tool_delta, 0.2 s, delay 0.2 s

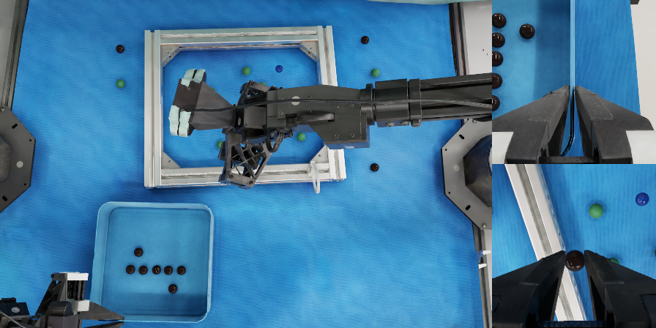R -1 682 180, -29 96 5, 22 1 98, 14. L -184 730 -96, 73 68 -1, -2 0 -100, 3. Camera 791, 3 98 21, 100 -3 0

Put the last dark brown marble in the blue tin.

R529435517500504497486 L500500500500500500497
